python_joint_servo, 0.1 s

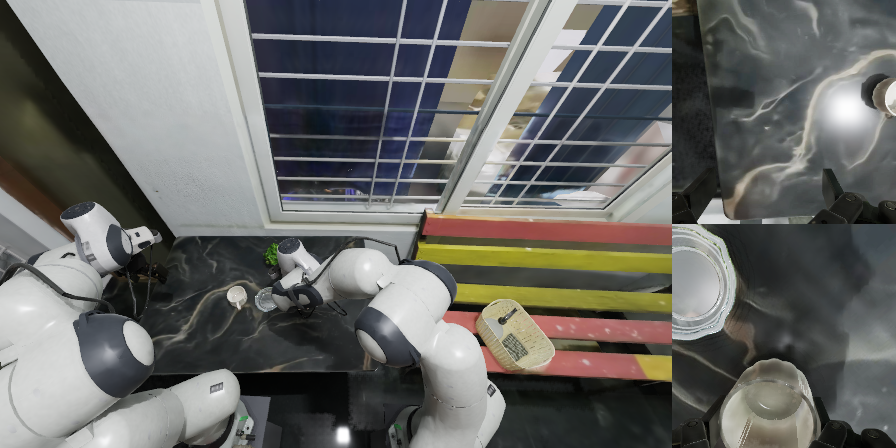R joints 42 27 4 -118 -3 142 0, 407 116 52, -2 -3 -100, 74 -67 0, 71. L joints 26 -14 12 -139 4 125 34, 357 588 246, 0 -1 -100, 1 -100 1, 87. Camera -47 -20 1081, 64 0 -77, 4 -100 3
right.servo_j([0.727, 0.464, 0.069, -2.054, -0.053, 2.470, -0.002])
right.gripper.move(0.071)
left.servo_j([0.450, -0.248, 0.212, -2.429, 0.073, 2.174, 0.601])
left.gripper.move(0.087)

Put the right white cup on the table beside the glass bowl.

right.servo_j([0.727, 0.484, 0.076, -2.044, -0.052, 2.511, -0.005])
right.gripper.move(0.030)
left.gripper.move(0.088)
